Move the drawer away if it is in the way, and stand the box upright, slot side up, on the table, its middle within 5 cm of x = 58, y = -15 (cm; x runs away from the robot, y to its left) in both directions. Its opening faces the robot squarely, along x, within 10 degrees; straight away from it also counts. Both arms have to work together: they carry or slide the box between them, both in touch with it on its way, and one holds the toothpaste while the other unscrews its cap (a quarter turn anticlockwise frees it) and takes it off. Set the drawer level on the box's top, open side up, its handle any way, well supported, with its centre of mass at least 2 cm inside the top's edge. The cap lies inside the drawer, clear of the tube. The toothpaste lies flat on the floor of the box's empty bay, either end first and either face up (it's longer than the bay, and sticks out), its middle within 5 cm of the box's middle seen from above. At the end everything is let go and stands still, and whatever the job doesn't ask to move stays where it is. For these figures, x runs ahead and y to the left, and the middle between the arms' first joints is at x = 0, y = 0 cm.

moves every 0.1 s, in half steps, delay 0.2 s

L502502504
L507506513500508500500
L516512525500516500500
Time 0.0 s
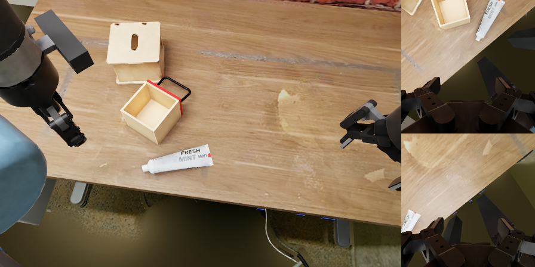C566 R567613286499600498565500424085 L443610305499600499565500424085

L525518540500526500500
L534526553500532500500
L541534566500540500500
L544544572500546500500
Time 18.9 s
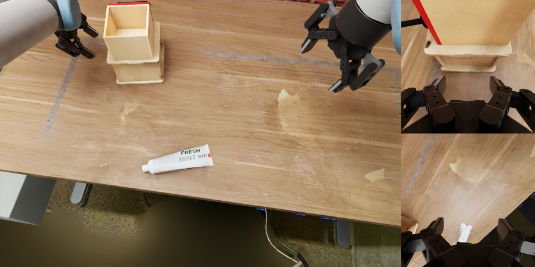C566 R553614337483598505543512411085 L424662393555584502504500400068

R338596683490528523500
R326610662488526523500
R318618637486524523500
R320620612486522519500
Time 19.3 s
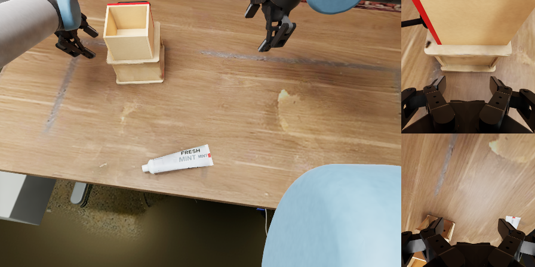C566 R527628372470595505524513404085 L424662393555584502504500400068

R330618588487520517500
R348610564487516515500
R372594544487512511500
R401572528489508509500
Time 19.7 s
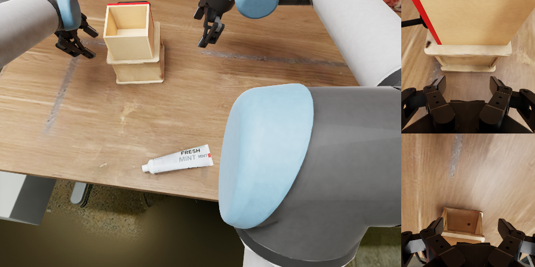C566 R495650391459591502509507401085 L424662393555584502504500400068

R438546517494506505500
R471520508
R490506501
R496502500
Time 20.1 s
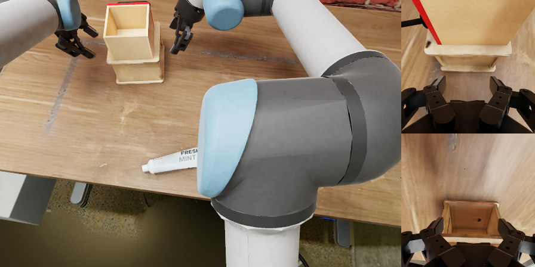C566 R480661396455589499504501400085 L424662393555584502504500400068

R496502500
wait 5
R494506500500500500483 L508506501
R492512499500500500483 L514512501
R488516497500500500483 L522518500
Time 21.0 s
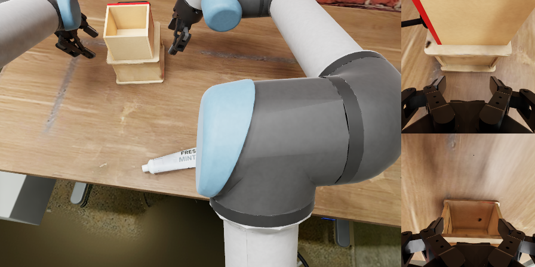C566 R479662396454589499504501400085 L424663393555584502504500400068

R488518497 L524518500
R488518495 L526518500
R488520495 L526518500
R488518495 L526520498
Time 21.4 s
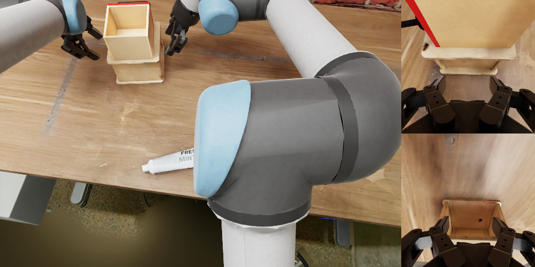C566 R477664396454589499504501400068 L427665394555584503505500400068

R486518495 L526520498
R486516497 L528516498
R484516495 L530514498
R490510497 L522508498
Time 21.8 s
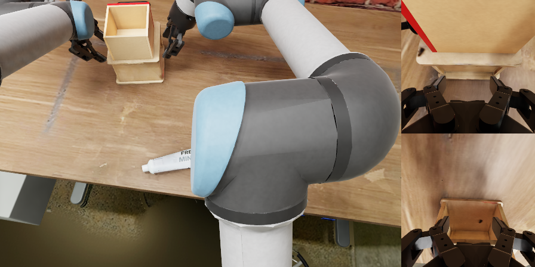C566 R475667396454589499504501400068 L431668394555584503505500400068

R490506497 L516506497
R490504499 L514504497
R488504499 L518504497
R488502499 L518502497
